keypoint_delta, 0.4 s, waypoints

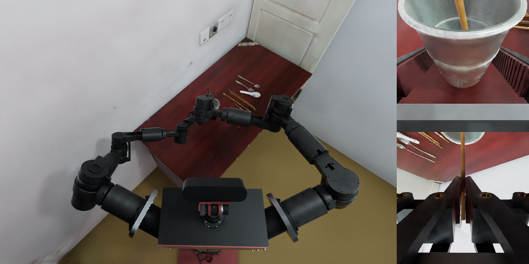R 37 1054 828, 14 57 81, -98 19 3, 5. L 61 1223 833, 48 57 67, 82 0 -58, 76. Camera 1293, -2 88 48, 100 2 0

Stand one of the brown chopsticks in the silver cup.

R499516501515497500485503501 L499499501466501525533500477
